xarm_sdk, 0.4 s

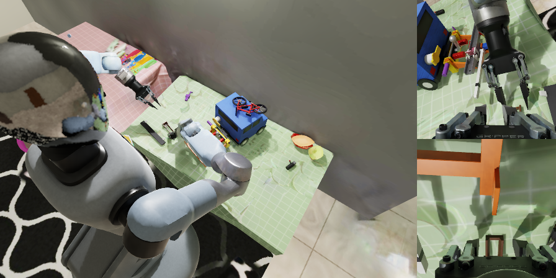R 425 266 11, 9 67 -74, -99 12 -1, 44. L 427 342 163, 20 -72 -66, -91 11 -40, 21. Camera -15 -393 1122, 41 36 -84, 67 -75 0
right.set_servo_cartesian([424.6, 265.6, 11.4, -179.4, 42.4, -96.6])
right.set_gripper_position(360)
left.set_servo_cartesian([426.6, 342.4, 162.6, -148.8, -39.2, -117.9])
left.set_gripper_position(175)

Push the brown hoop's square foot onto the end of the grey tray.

right.set_servo_cartesian([425.6, 265.8, 12.2, -179.5, 42.5, -96.8])
right.set_gripper_position(0)
left.set_servo_cartesian([426.8, 342.2, 162.8, -148.9, -39.2, -117.8])
left.set_gripper_position(168)
